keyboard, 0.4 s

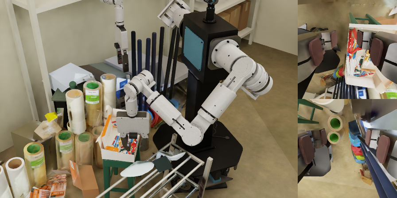R -169 1094 1982, 2 100 1, -32 0 95, 101. L -71 1228 1339, 3 97 25, -100 1 8, 60. Camera 1755, 0 56 83, 100 0 0

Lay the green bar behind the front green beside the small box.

L> a12 f3 s7 k1 q1 j6 x1
